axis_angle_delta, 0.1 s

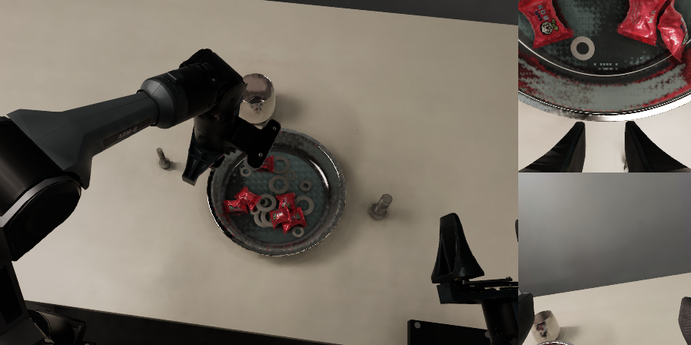R 180 -257 249, 98 20 4, 20 -93 -31, 100. L 321 100 63, 5 10 -99, -95 31 -2, 27. Camera -13 -19 741, 42 6 -91, 13 -99 0

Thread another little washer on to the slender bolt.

right position: 0.0 0.0 0.0; rotation: -0.77 -0.58 -0.25 0.1
left position: 0.1 -2.2 0.0; rotation: -0.51 0.26 0.82 5.4; gripper: 2.6
